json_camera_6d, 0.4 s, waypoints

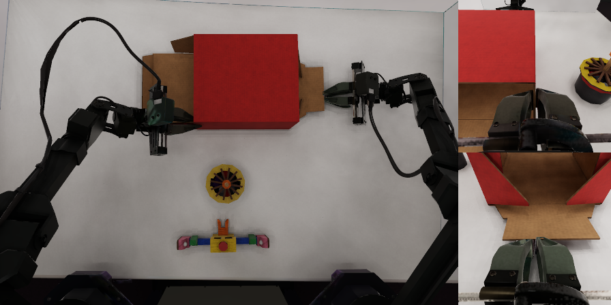R 241 -140 856, -87 3 48, 1 -100 7, 0. L -77 -65 775, 84 4 54, 0 100 -7, 3. Camera 854, 1 -7 -100
{"right": {"position": [0.241, -0.140, 0.856], "rotation": [-0.485, -0.066, -0.872, 0.006, -0.997, 0.072], "gripper": 0.000}, "left": {"position": [-0.077, -0.065, 0.775], "rotation": [0.538, -0.065, -0.840, 0.004, 0.997, -0.075], "gripper": 0.003}}

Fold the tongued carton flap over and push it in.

{"right": {"position": [0.208, -0.142, 0.820], "rotation": [-0.491, -0.059, -0.869, -0.009, -0.997, 0.073], "gripper": 0.000}, "left": {"position": [-0.079, -0.067, 0.779], "rotation": [0.541, -0.056, -0.839, 0.003, 0.998, -0.065], "gripper": 0.000}}
